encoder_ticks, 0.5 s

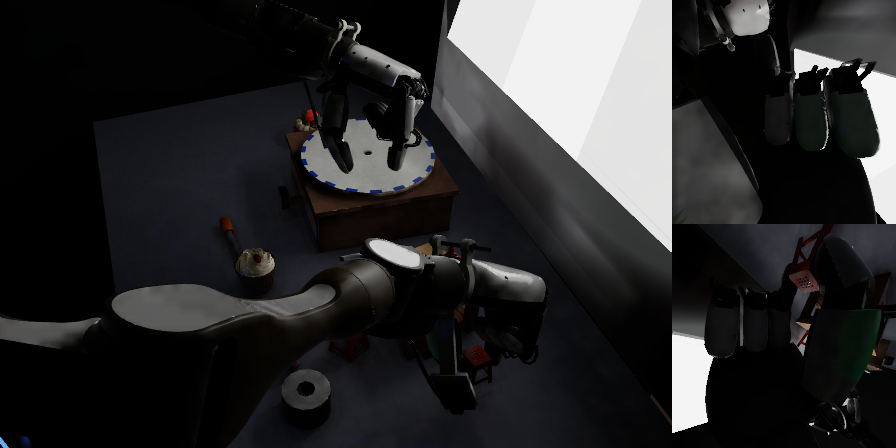R joints -27 -71 76 -80 -22 13, 534 -188 47, -3 18 -98, -99 -17 0, 23, tips 30 98 69, 32 48 74, 19 75 5, 35 73 -7, 50 72 -24. L joints 18 -67 82 61 -27 -29, 487 41 189, -40 -85 -34, 86 -47 18, 43, tips 38 -113 67, 38 -44 70, 19 -76 8, 34 -74 -5, 46 -74 -24. Camera 222 -608 667, 25 73 -64, 95 -32 0
1744,1240,2916,1133,1793,2191,23,30,98,69,32,48,74,19,75,5,35,73,-7,50,72,-24,2250,1285,2985,2747,1736,1719,43,38,-113,67,38,-44,70,19,-76,8,34,-74,-5,46,-74,-24

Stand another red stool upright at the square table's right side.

1712,1228,2940,1043,1806,2283,7,30,98,69,32,48,74,19,75,5,35,73,-7,50,72,-24,2250,1285,2985,2747,1736,1719,50,38,-113,67,38,-45,70,19,-76,8,34,-74,-5,46,-74,-24
